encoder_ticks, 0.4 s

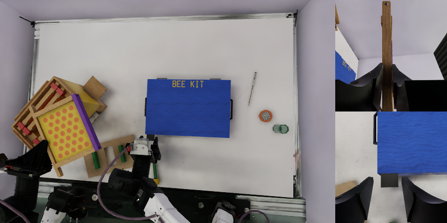R joints 68 94 58 -18 54 49, 261 -17 103, 88 -1 -48, -2 -100 -1, 48. L joints -15 26 32 -1 -7 -89, 256 226 339, 99 -12 7, -7 -1 100, 14. Camera 327 -194 896, 5 13 -99, 4 -99 -13
2817,3122,2712,1844,2666,2601,48,1882,2343,2407,2033,1968,1035,14

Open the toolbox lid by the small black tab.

2808,3123,2694,1862,2641,2586,48,1882,2343,2407,2033,1968,1035,0
